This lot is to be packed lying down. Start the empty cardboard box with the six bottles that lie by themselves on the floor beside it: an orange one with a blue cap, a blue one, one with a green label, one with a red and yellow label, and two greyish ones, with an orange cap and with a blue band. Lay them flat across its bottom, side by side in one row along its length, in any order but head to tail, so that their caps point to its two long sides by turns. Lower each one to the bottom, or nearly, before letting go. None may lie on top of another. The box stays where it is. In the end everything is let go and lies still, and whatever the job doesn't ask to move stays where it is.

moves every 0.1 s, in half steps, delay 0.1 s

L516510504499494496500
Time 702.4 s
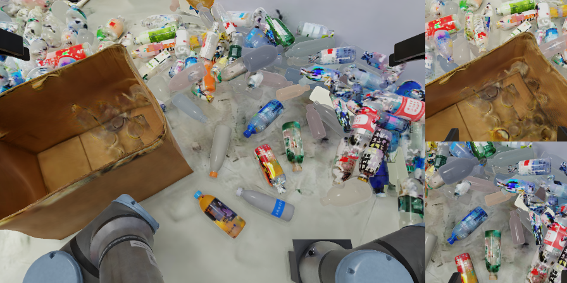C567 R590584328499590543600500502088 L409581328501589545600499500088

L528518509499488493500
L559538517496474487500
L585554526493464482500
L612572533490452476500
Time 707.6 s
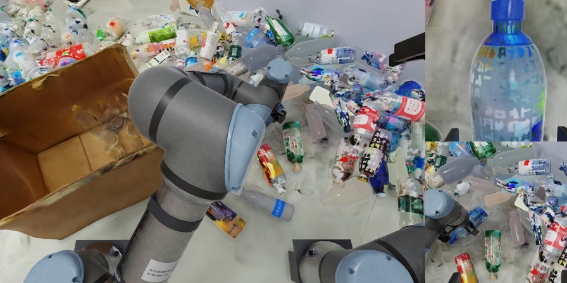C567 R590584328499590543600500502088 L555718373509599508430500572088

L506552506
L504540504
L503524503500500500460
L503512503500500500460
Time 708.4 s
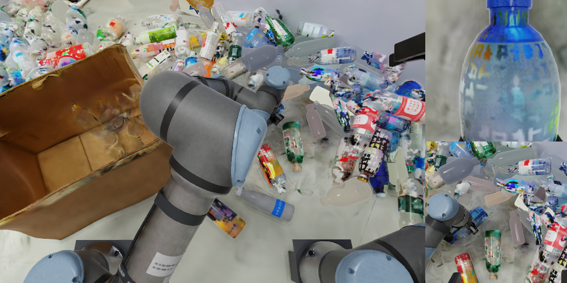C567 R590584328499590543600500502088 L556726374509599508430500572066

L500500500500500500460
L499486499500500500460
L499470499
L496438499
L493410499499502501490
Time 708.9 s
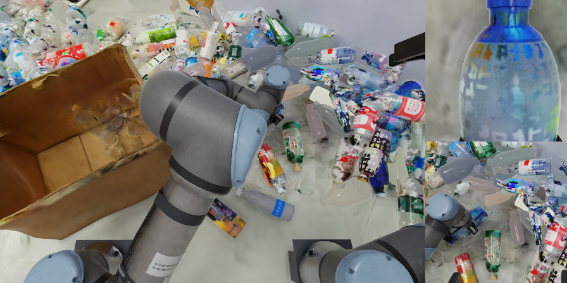C567 R590584328499590543600500502088 L556725374509599508430500572066

L476370493497510503490
L458340488496520504490
L429320480494534506490
L405310473491544508490
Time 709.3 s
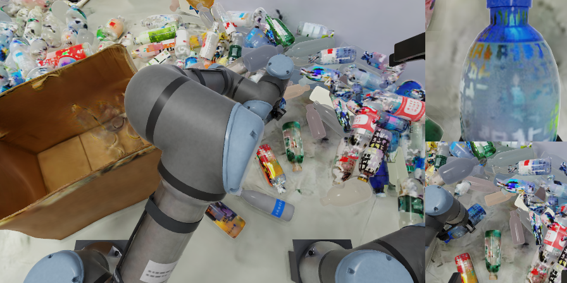C567 R590584328499590543600500502088 L554711373508599507433500574066

L383310464490554510490
L369312458489562511490
L360318456487566510490
L355322453486570508490
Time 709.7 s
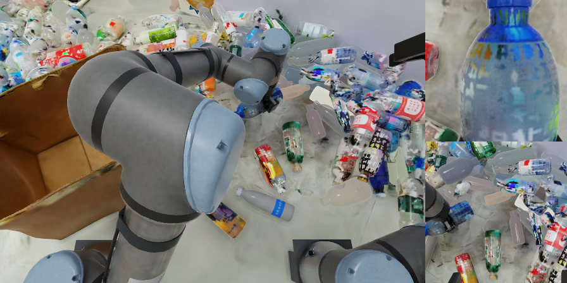C567 R590584328499590543600500502088 L541689369505600502450501587066

L350326451486572508490
L346328450484574507490
L343332450483574506490
L342334448482574504490
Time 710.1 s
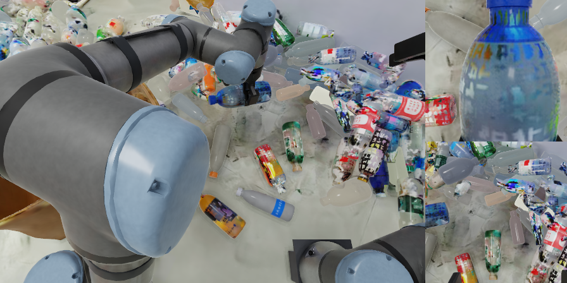C567 R590584328499590543600500502088 L524668364501600495478505597066

L338338447480576503490
L336340445479576501490
L332348444477576500490
L328352443477576500490
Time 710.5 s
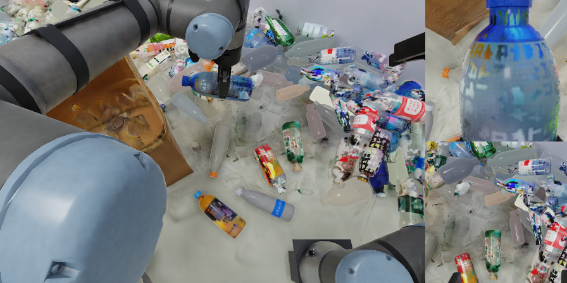C567 R590584328499590543600500502088 L505648358497599487509513599066

L322362443476576498490
L316370440475576497490
L308390434472576497490
L301408430469574497490
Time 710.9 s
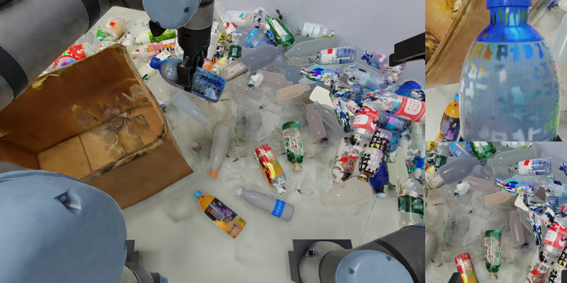C567 R590584328499590543600500502088 L484632351491597479539523589066

L297438428470570498490
L297464426470564498490
L314490431473552501490
L335508438476542501490
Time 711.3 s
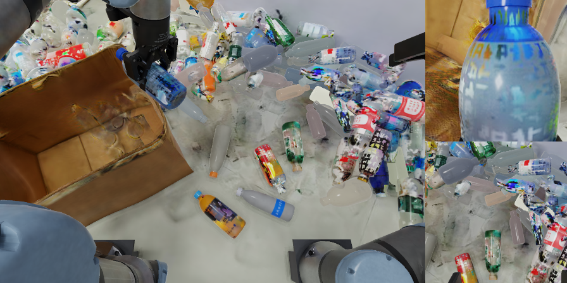C567 R590584328499590543600500502088 L460623343485594471563532570066

L370518451483530503490
L400522461486520503490
L434516473492512503490
L459510484496506501490
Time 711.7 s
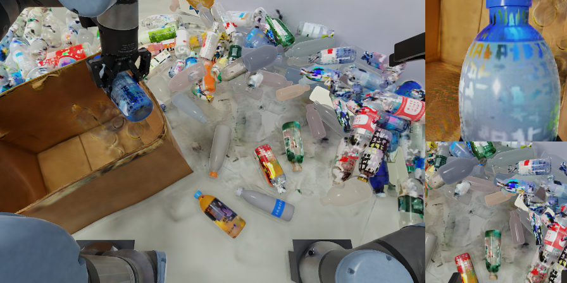C567 R590584328499590543600500502088 L443625337479591465572538558066

L477504491
L489502494
L494500497
L496500499
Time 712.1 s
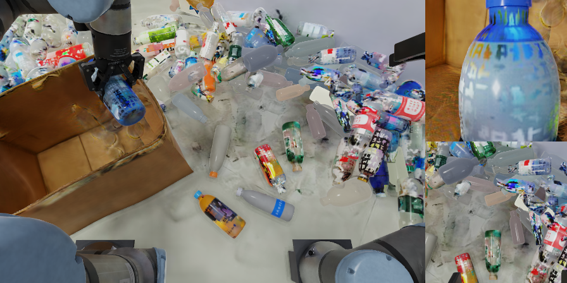C567 R590584328499590543600500502088 L440626336478591464573539556066

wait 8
L483514494497502503490
L466528489494504503490
L429558477491508506490
L398586466489510508490
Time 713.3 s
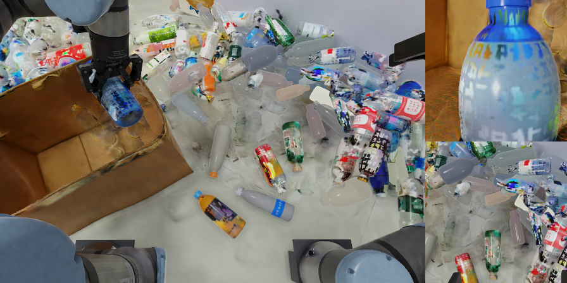C567 R590584328499590543600500502088 L437627335477590464573540555066

L370614454484512510490
L350632443482514513490
L343646433479516513490
L341656424477518511490
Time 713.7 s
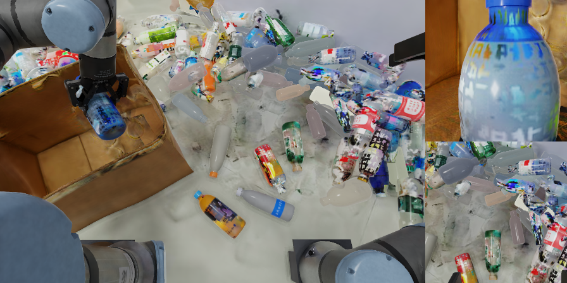C567 R590584328499590543600500502088 L423640330472587460574546549066

L342660417476518513490
L345662412476518513490
L346660413480514514490
L349658416483512517490
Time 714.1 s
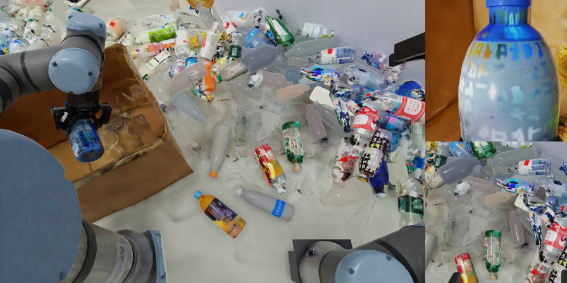C567 R590584328499590543600500502088 L403659321464582455575554539066

L350652423489508520490
L355646430493504524490
L362638437497502525490
L367632443500500525490
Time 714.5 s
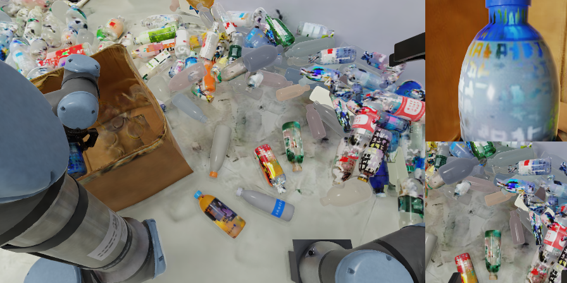C567 R590584328499590543600500502088 L385677312456576452571562533066

L376630449503500525490
L383630450504498524490
L396630451504498518490
L407628451503498514490
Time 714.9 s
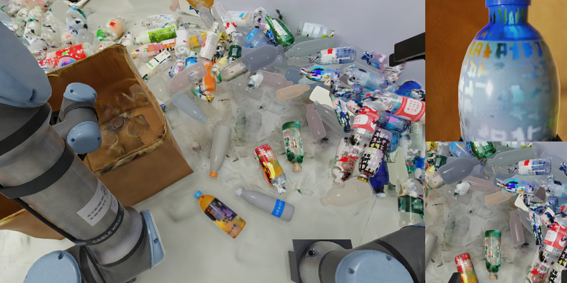C567 R590584328499590543600500502088 L369693306448571453564569534066

L422618456501498510490
L437606459501500507490
L451590467
L461574472
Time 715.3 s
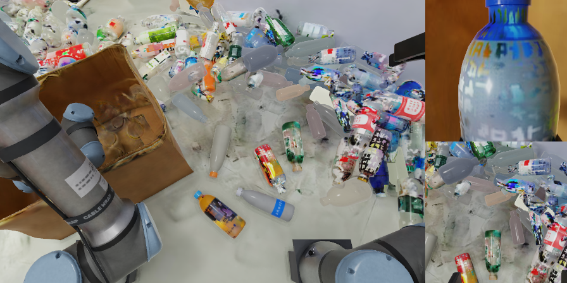C567 R590584328499590543600500502088 L359708301445569453561572535066

L470558476
L476546482
L483534489500500500515
L490526493500500500515
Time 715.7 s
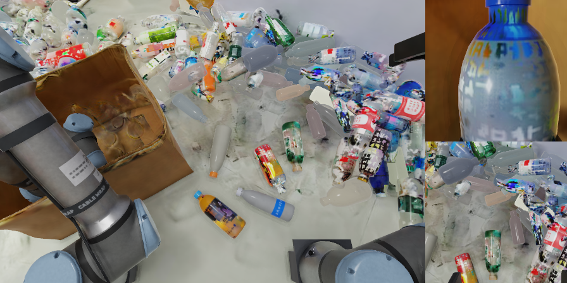C567 R590584328499590543600500502088 L355715298444569454560572535066

L494516497500500500515
L496510499500500500515
L499506499500500500515
L500504500
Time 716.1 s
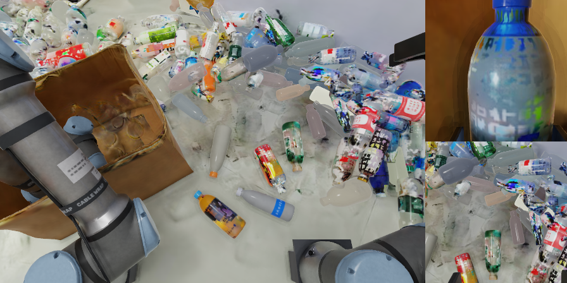C567 R590584328499590543600500502088 L354717297444569454560572535080

hold
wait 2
L508492509
L517482517
L535460530
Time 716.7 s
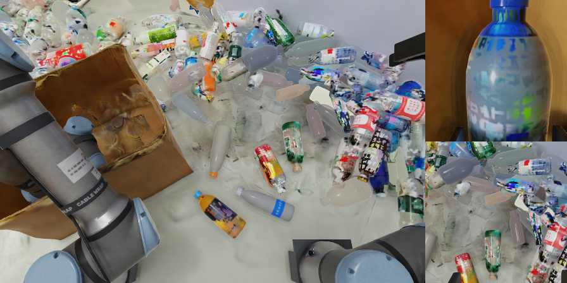C567 R590584328499590543600500502088 L355717297444569454560572535081

L549438541500500497500
L572412547500500494500
L590392551501500490500
L606374550501500487500
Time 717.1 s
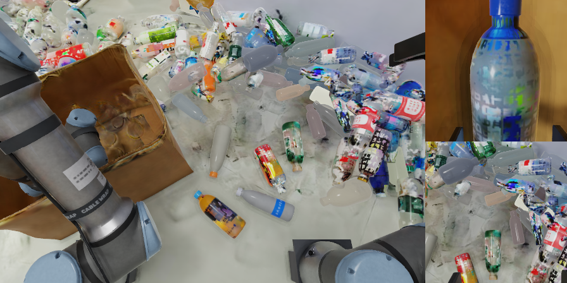C567 R590584328499590543600500502088 L360711302445569453561572535081

L616364546501500484500
L626354539500500480500
L633350535502500479500
L640342530503502475507
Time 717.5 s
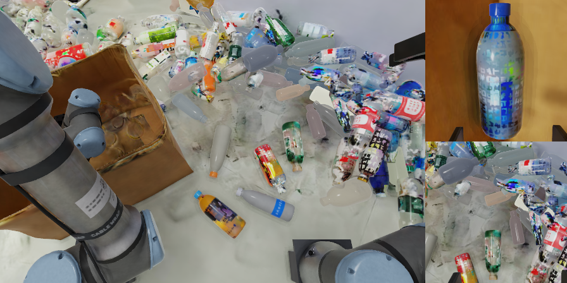C567 R590584328499590543600500502088 L373695308449573454565567535081

L644338529504502473507
L650334526506504472507
L655330526506504472507
L661328523509504472500
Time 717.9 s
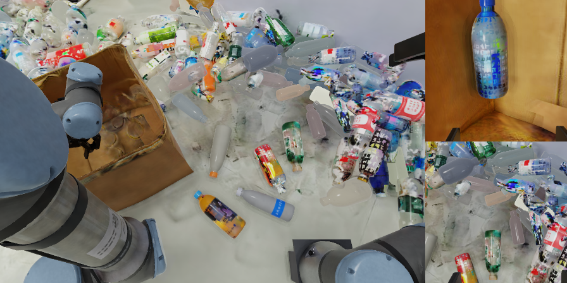C567 R590584328499590543600500502088 L390676312457578455572559535087

L667326523510504470500
L672326521513506470500
L675328521513506470500
L682332519514506469500
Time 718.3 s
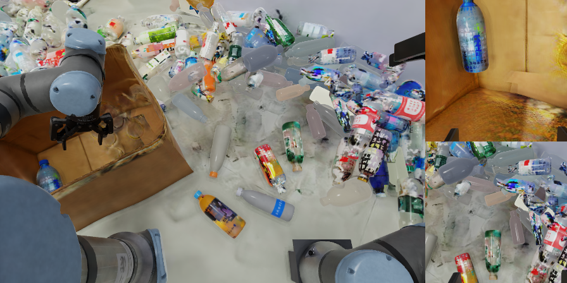C567 R590584328499590543600500502088 L409656315466585459580549536088

L687338518514506469500
L699354516514506469500
L709368515516508470500
L722400511514506472500
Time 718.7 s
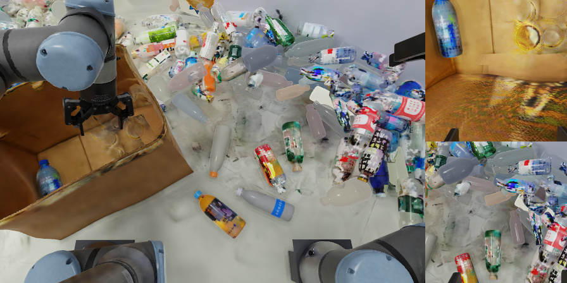C567 R590584328499590543600500502088 L431637318476591465586536536088

L732428510516506473500
L738468507516504476500
L740502504514504477500
L739538503513504482500
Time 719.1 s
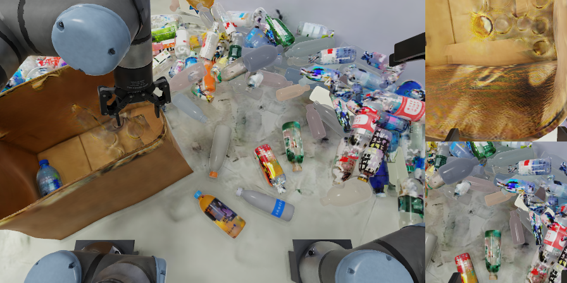C567 R590584328499590543600500502088 L458628320486595472590524536088

L736562500513502485500
L729586498511502486500
L725602497511502486500
L718616495510500487500
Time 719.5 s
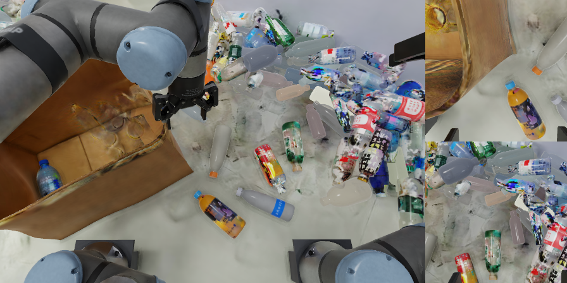C567 R590584328499590543600500502088 L486634320492597477592516536088

L714626494510500487500
L708636494509500489500
L704642492510500490500
L698650492510500490500
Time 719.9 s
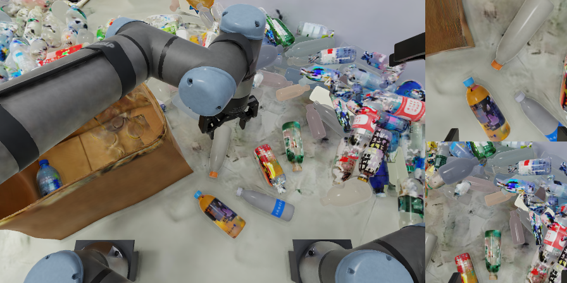C567 R590584328499590543600500502088 L512649320497598481593510536088

L691656491510500490500
L681666490509500492500
L674674488507500490500
L654684485506500492500
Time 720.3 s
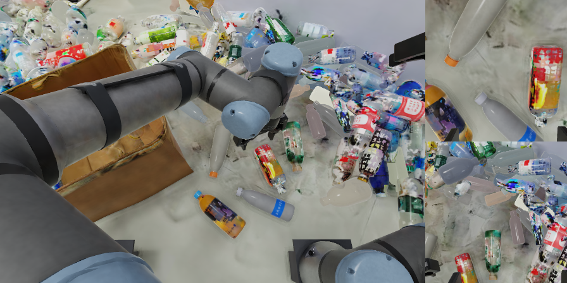C567 R590584328499590543600500502088 L535667320500599486593505537088

L636692484506500492500
L605682484504500496500
L578670482
L552638485
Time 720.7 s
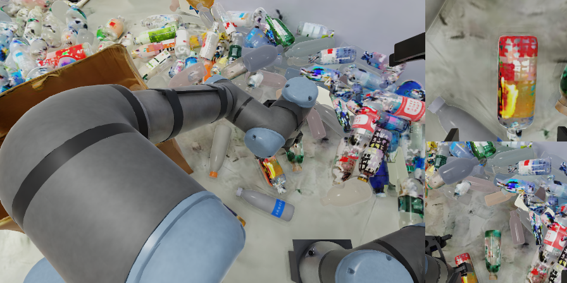C567 R590584328499590543600500502088 L552689318503599488593501537088

L533610487
L518572490
L510544493
L506524497
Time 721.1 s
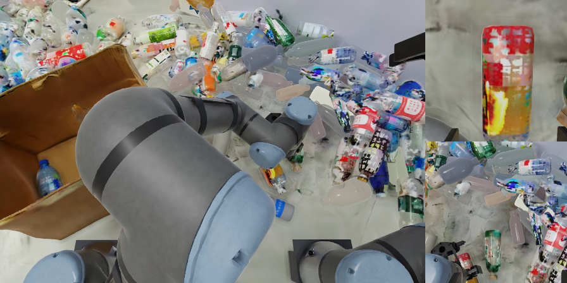C567 R590584328499590543600500502088 L556704317503599488593501537088

L504512499
L501506499
hold
hold
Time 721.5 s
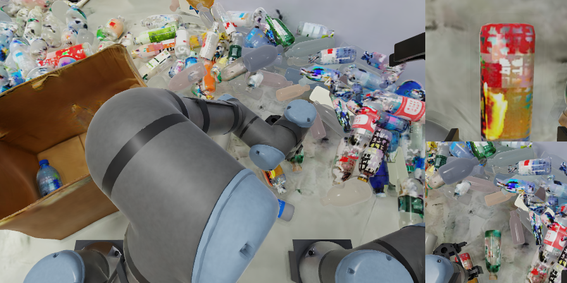C567 R590584328499590543600500502088 L557706316504599489593501537088

hold
L503510497
L503518497
L506536494
L507552493
L509568492
L509580492
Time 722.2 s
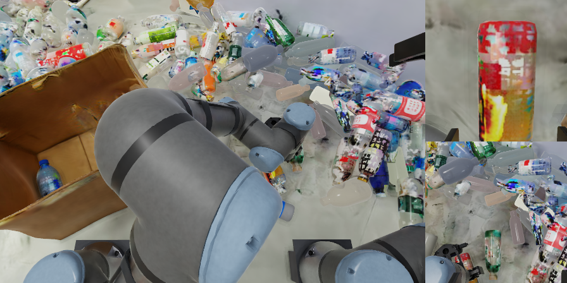C567 R590584328499590543600500502088 L557710316503599488593501537088

L509582492
L509582492
L506572492
L504562493
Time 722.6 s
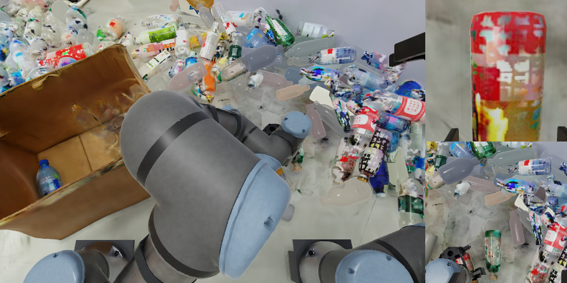C567 R590584328499590543600500502088 L558719315503599488593501537088

L503550494
L504538496
L503522497501500499460
L503510500501500499460
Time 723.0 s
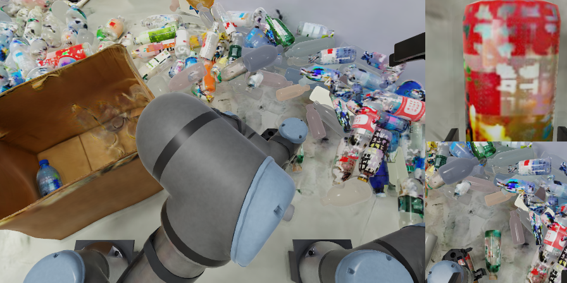C567 R590584328499590543600500502088 L558726314503599489593501537088

L503504500501500499460
hold
L500500497500500500460
L499500499499500499460
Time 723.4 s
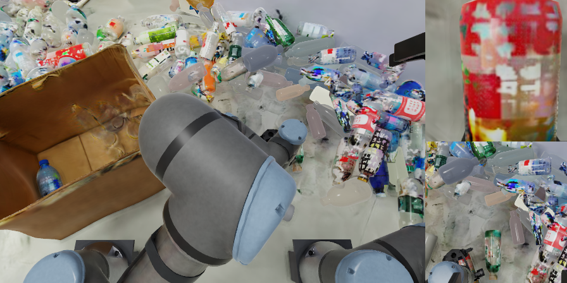C567 R590584328499590543600500502088 L559726314504599489593500537061

L499500499499500499460
L499500499500500500460
L500484497500500500460
L499468499
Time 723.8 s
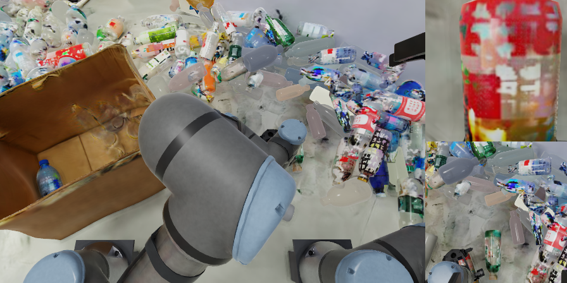C567 R590584328499590543600500502088 L559726314504599489593500537059

L496434499
L494406500
L477366503499500501490
L459334504499500504490
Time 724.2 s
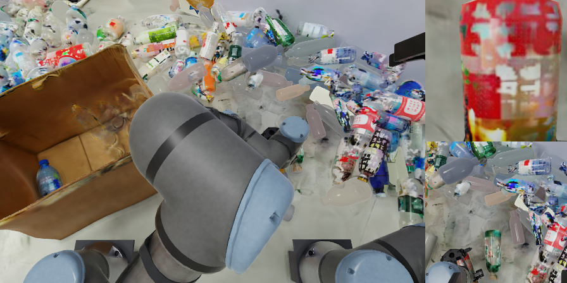C567 R590584328499590543600500502088 L558720314504599489593500537059

L431312510497498506490
L408298512499498507490
L385296515497498508490
L373298516499498510490
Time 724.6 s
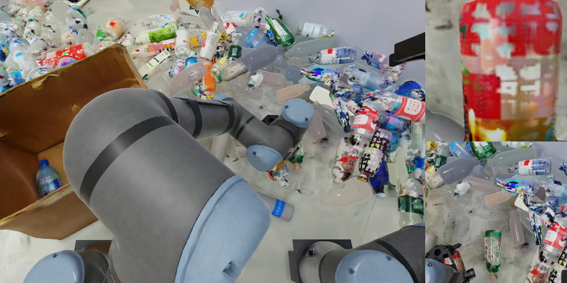C567 R590584328499590543600500502088 L552699315502599488593502537059

L360302518497498511490
L354306518497496511490
L347310519497496511490
L342312519497498511490
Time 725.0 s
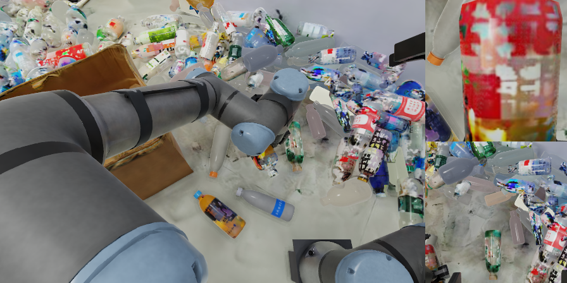C567 R590584328499590543600500502088 L536675317498599487592507538059

L337316520497498511490
L332320520497498511490
L327326522497498511490
L322330525497498511490
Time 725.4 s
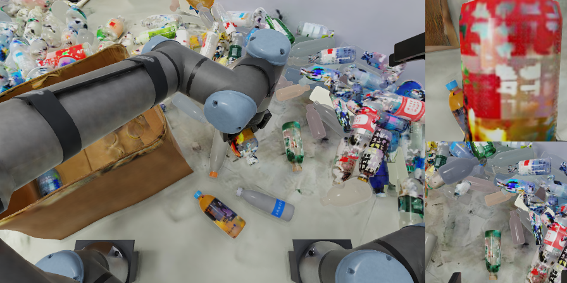C567 R590584328499590543600500502088 L516653320493599486591512539059

L313342525497500511490
L306352526496500510490
L295374526496502510490
L285394527493502510490
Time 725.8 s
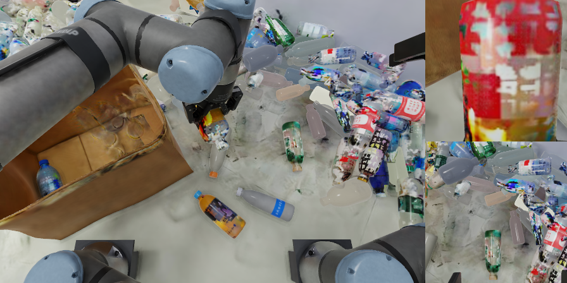C567 R590584328499590543600500502088 L494634323489598485591517539059

L279426524491502508490
L275454523490504507490
L295482517490504507490
L315506512489504506490
